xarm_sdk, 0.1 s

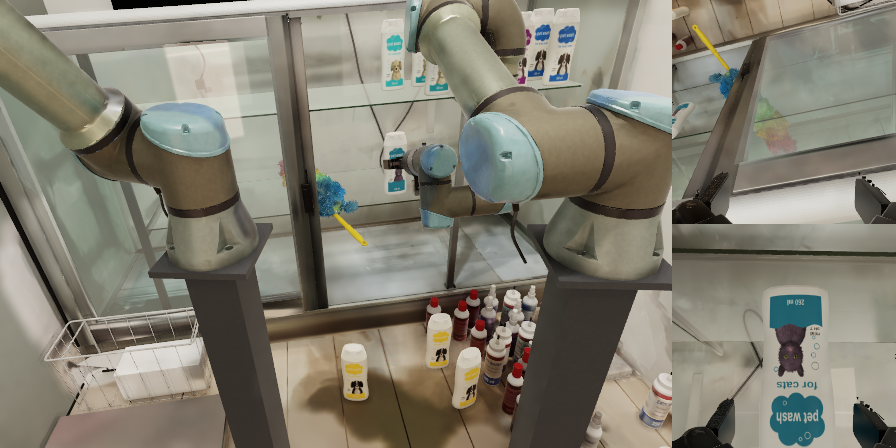R 603 -30 606, 91 24 -35, -26 97 0, 82. L 374 364 1096, 46 0 -89, 1 100 1, 88. Camera -566 2 1048, 86 14 -48, 12 -99 -6
right.set_servo_cartesian([602.8, -30.3, 606.2, -179.9, 69.8, -165.0])
right.set_gripper_position(794)
left.set_servo_cartesian([374.3, 363.9, 1096.0, 179.6, 27.2, 179.5])
left.set_gripper_position(850)

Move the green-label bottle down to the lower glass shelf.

right.set_servo_cartesian([588.1, -50.8, 644.0, -179.8, 69.8, -175.4])
right.set_gripper_position(790)
